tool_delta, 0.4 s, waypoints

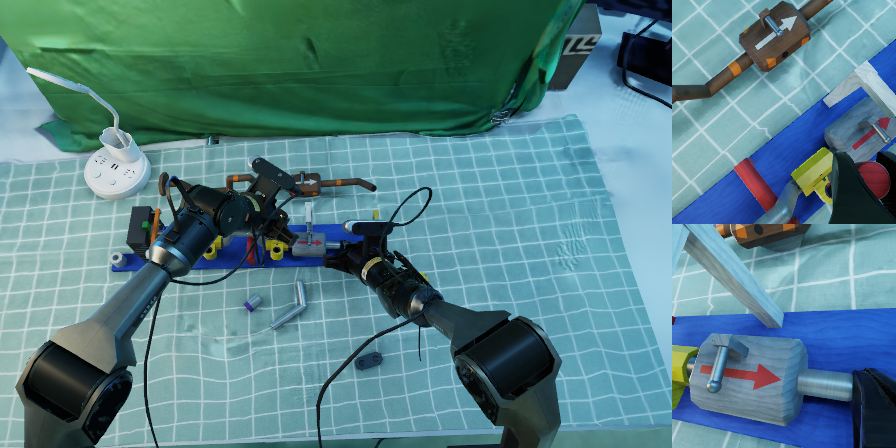R 30 875 369, -38 66 64, 92 36 18, 0. L -93 758 374, 30 88 38, 80 -1 -61, 18. Camera 902, 1 90 43, 100 -2 0

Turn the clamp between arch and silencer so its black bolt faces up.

R501497500502501498500 L496502495499495499485
